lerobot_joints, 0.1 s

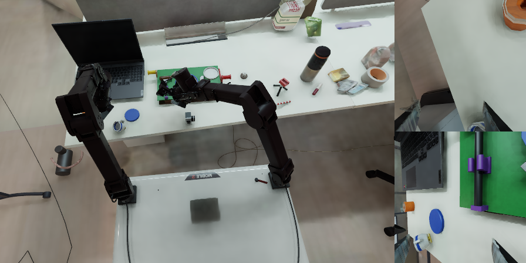R joints 42 125 94 -9 -13 60, 404 131 87, 36 68 -64, -5 -67 -74, 84. L joints 7 115 92 -81 -28 -62, 311 428 81, -30 41 -86, 84 -31 -44, 68. Camera -198 31 886, 46 -3 -89, -10 -100 -2
{"right_j1.pos": 42.1, "right_j2.pos": 125.5, "right_j3.pos": 94.2, "right_j4.pos": -9.4, "right_j5.pos": -13.2, "right_j6.pos": 60.0, "right_grip.pos": 95, "left_j1.pos": 7.0, "left_j2.pos": 115.4, "left_j3.pos": 91.9, "left_j4.pos": -80.9, "left_j5.pos": -28.4, "left_j6.pos": -62.4, "left_grip.pos": 76}

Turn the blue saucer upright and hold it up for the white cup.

{"right_j1.pos": 44.2, "right_j2.pos": 126.3, "right_j3.pos": 93.9, "right_j4.pos": -4.2, "right_j5.pos": -12.8, "right_j6.pos": 50.6, "right_grip.pos": 100, "left_j1.pos": 7.0, "left_j2.pos": 115.4, "left_j3.pos": 91.9, "left_j4.pos": -80.9, "left_j5.pos": -28.4, "left_j6.pos": -62.4, "left_grip.pos": 77}
